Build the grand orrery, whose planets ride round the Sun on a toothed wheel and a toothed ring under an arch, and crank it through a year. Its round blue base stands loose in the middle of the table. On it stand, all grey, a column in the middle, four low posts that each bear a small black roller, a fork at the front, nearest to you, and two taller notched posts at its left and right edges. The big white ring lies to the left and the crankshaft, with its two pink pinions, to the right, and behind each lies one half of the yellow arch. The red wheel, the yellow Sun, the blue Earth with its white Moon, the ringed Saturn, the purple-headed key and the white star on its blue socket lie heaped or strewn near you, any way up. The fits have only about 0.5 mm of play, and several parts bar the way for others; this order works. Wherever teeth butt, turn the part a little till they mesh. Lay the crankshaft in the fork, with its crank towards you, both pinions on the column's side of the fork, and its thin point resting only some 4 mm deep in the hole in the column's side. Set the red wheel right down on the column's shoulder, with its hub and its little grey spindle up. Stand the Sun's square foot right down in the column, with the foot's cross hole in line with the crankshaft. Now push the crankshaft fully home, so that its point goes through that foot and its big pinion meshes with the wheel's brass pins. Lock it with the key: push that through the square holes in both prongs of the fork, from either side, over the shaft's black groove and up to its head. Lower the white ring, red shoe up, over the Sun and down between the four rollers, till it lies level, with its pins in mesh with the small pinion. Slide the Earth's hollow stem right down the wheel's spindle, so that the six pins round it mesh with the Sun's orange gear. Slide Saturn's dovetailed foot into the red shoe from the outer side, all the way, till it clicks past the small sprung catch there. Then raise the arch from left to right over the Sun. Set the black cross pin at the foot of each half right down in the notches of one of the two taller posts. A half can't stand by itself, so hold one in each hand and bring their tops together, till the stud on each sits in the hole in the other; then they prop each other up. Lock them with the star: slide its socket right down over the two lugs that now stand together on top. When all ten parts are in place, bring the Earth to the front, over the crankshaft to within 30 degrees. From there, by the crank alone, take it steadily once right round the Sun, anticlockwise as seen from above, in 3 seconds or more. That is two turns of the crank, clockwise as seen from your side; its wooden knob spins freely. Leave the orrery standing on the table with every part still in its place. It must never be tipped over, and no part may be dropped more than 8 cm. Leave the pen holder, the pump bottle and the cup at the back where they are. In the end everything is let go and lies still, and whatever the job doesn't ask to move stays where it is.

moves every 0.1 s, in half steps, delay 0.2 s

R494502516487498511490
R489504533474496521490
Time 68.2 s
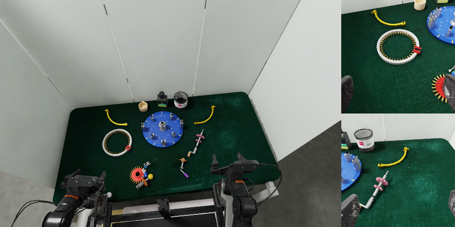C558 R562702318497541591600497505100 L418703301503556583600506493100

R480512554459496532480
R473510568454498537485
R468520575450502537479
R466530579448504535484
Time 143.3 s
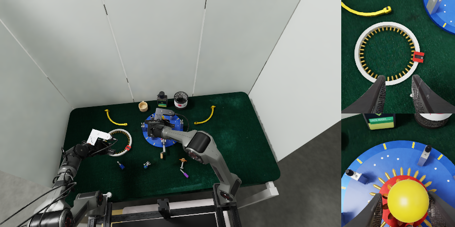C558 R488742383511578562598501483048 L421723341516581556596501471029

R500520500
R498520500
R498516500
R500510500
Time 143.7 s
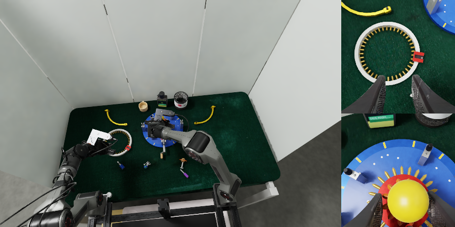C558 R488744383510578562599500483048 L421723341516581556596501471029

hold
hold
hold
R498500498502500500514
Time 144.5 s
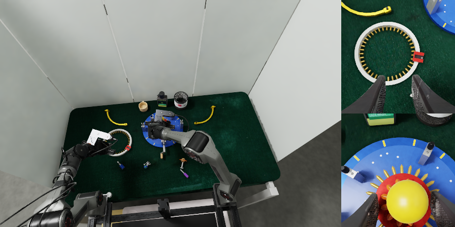C558 R488745383511577563599499484057 L421723341516581556596501471029

R496444443
R506456422482494498490
R512468401464486494490
R521484377446478494481
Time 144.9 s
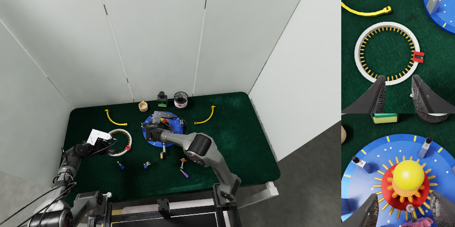C558 R486739376509578562599500485056 L421723341516581556596501471029

R526494360436472495485
R524504360434470501489
R522508368435468505494
R513526413457480504500
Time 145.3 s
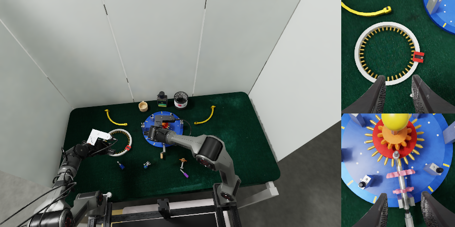C558 R489736358504592539600496498036 L421723341516581556596501471029

R508542457478490502500
R503532486492498501500
R500518498
R498506500
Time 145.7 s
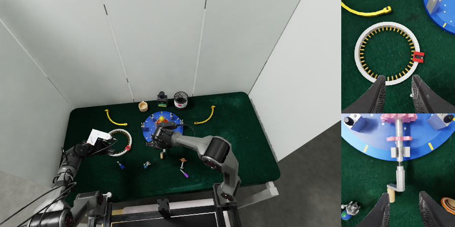C558 R492741344501598518599497510032 L421723341516581556596501471029

hold
hold
R498522502
R498544504
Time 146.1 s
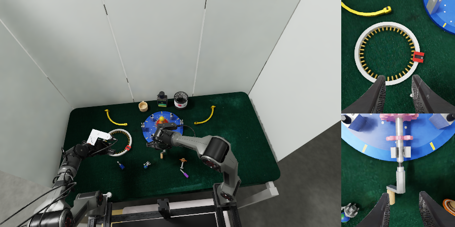C558 R492742344500598518599498510032 L421723341516581556596501471029

R497552506500500502500
R499548508
R499538510
R499532510
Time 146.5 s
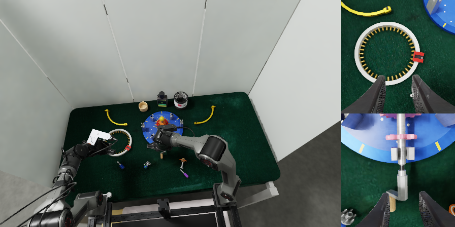C558 R492748344500599517599498510032 L421723341516581556596501471029

R499530510
R499530508
R501520508
R501510506
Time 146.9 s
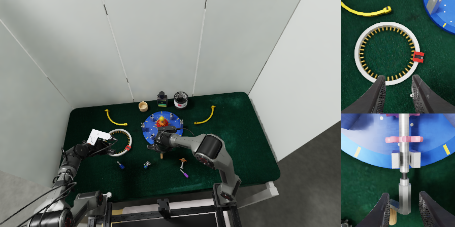C558 R492754345499599517599499511032 L421723341516581556596501471029

R502504504
hold
hold
R502500502500502500474
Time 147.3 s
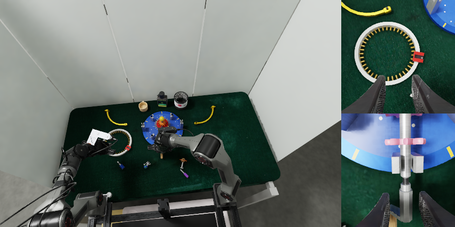C558 R491756346499599517599499511032 L421723341516581556596501471029

R502500502500502500474
R502500500500500500487
R500500500500500500494
R500500500500500500494
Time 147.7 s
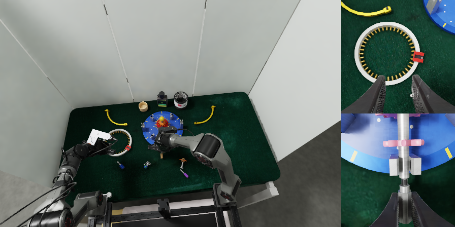C558 R492756346499599517599499510013 L421723341516581556596501471029

R500500500500500500494
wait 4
R499500506500500502490
R497500514
R498500520
R498500522
R498500522
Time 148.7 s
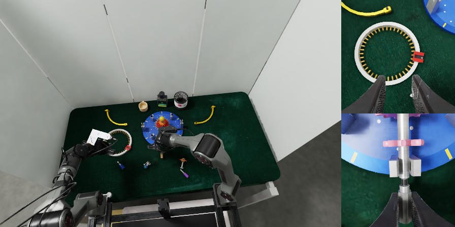C558 R492756346499599517600500510013 L421723341516581556596501471029

R498500522
R498500522
R498500520
R499500514
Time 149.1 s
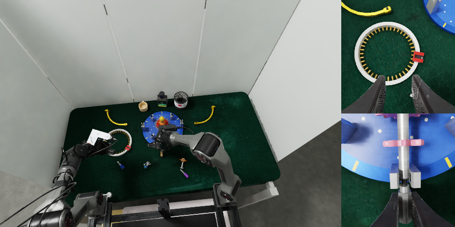C558 R491756349498598517600500510013 L421723341516581556596501471029

R499500510
R499500508
R499500508
R499500508
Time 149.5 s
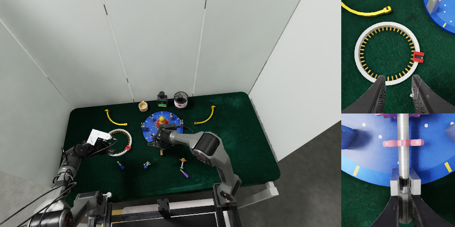C558 R491756350498599517600500510013 L421723341516581556596501471029

R499500506
R499500506
R499500506
R499500506
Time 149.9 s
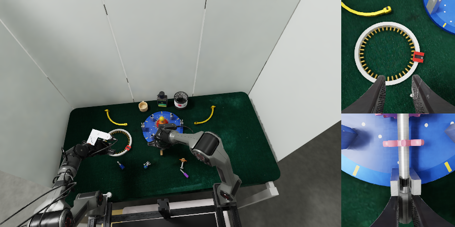C558 R491756350499599516600500510013 L421723341516581556596501471029

R499500506
R499500506
R499500506
R499500506
R500500504500500502514 L533510495487498491500
R500500502502500502510 L567518489474496479500
R498478496502500502507 L607524473457492471500
R492452479 L629522461449490471500
R496434478 L637524454442486478500
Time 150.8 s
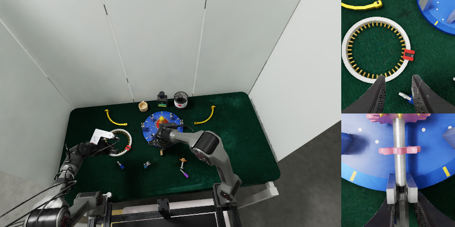C558 R492757352499599516600500509021 L428725340521585549596492473029

R500420476 L639524454437484485500
R528422481500494504500 L639524454440480498500
R556430484498490504500 L639524456443478508500
R596442484497486506500 L639526456452472517500
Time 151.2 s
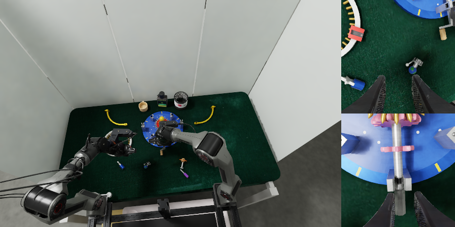C558 R493749352498598518600501509021 L451730332530593521595473485029

R622454482497486506500 L637528456460468522500
R630458483503488508500 L637526456469462525500
R626458489509490513500 L637526458477458528500
R623458493517494514500 L637526460487452529500
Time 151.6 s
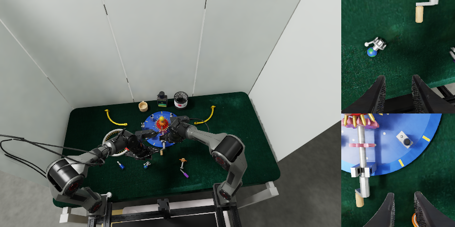C558 R509740352494598517599503514021 L475735325520598498598480507029

R577470490513496509500 L587516473494466519500
R531484487507496507500 L540506486499482510500
R500492484502496504500 L506500497502494504500
R492494483
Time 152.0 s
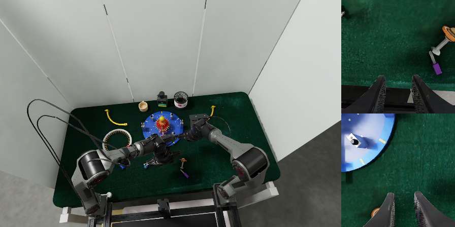C558 R529735354489597523598507516021 L495739319509599493595493530029

R492496483
R492496483
R491496487
R493498491
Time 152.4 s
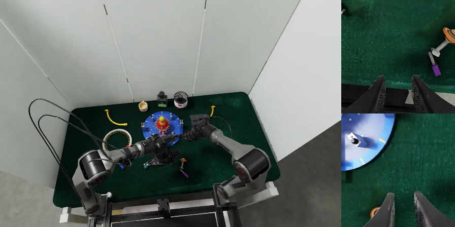C558 R529734353488596524598508516021 L495739319508599493595494532029

R495498493
R498500496
hold
hold
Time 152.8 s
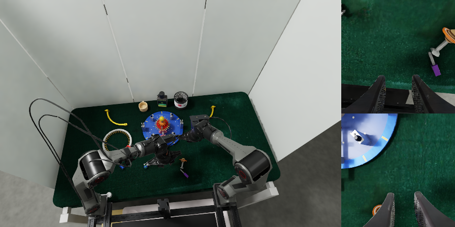C558 R528734352487596524598509517021 L495739319508599494595494531029

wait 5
R526492503506502503500
R554486506510504503500
R591476511520506504500
R617470516526508503500
R631466517532512499500 L527506493499490506500
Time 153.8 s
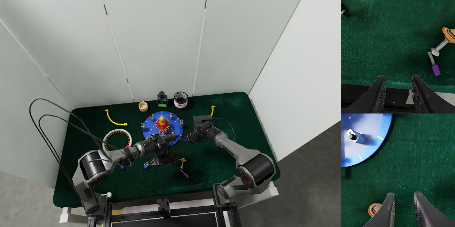C558 R533732351486595527598510516021 L496739319508599494595494531029

R633466518535514496500 L556512486499478510500
R629466517533516491500 L595520474503460512500
R623468517531516487500 L616524466505448513500
R601474514526514487500 L616530464507442511500
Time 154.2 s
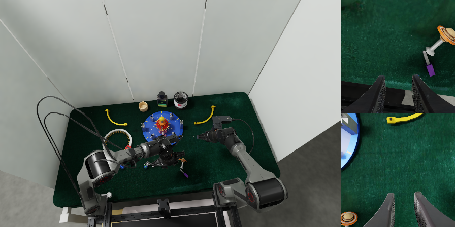C558 R554727353489590543599508510021 L502740318505600494593497538029

R579478510520512486500 L606532467509442507500
R548486507513506491500 L564544480506460505500
R526494505507504495500 L529554493504478502500
R514498503 L506540501502492502500
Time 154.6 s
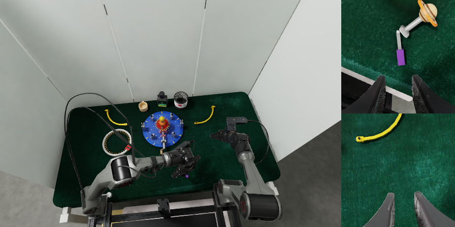C558 R569723355497584555600501502021 L521746311501600499578500563029

R510498505 L503520506
R508498505 L503508506
R510498505 L502504504
R508498503 L502504504
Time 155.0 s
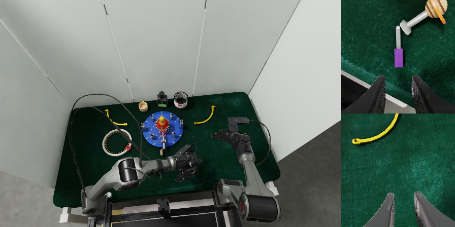C558 R570722355498583556600501502021 L522751310498600500574501567029

R506500503 L502504504
L500502504
hold
hold
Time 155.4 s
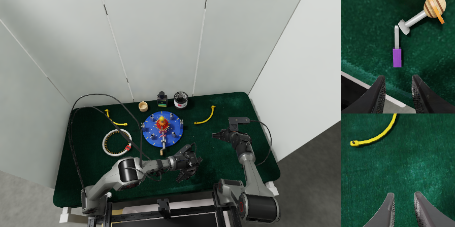C558 R571722355499582557600500501021 L523751311499600501574500567029

hold
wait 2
L498520502
L495542506498498498500
L495550506
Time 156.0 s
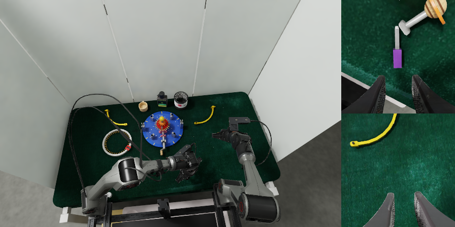C558 R571722355499582557600500501021 L523752311499600501574500567029

L497552506
L500542502
L502536500
L500534498
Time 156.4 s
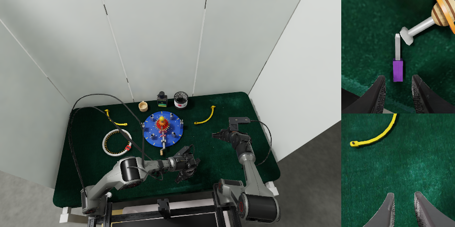C558 R571722355499582557600500501021 L522759312500600501573500568029

L500534500
L500524500
L500514498
L500506500
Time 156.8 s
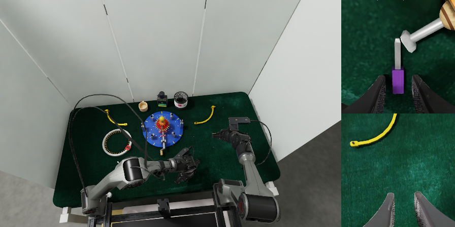C558 R571722355499582557600500501021 L522764312500600501573499568029

hold
hold
hold
L500502500498500500476
L500502498498500500476
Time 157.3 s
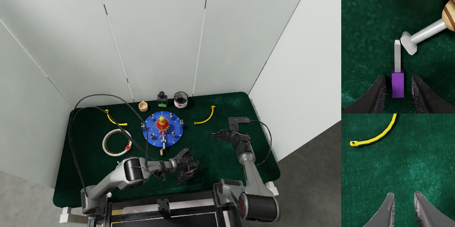C558 R571722355499582557600500501021 L522765312500600501573499568029

L500500498498500500490
L500500498498500500494
L500500498498500500494
L500500498500500500494
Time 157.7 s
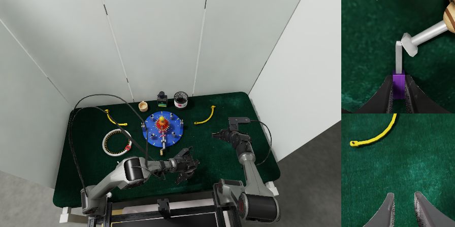C558 R571722355499582557600500501021 L522766312500600500573500568012

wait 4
R483508510493508513500 L497480490498502500490
R466516519483516526500 L492460477498504500490
R444520532474528540506 L490436477
R428526539467536549506 L490418477498506500490
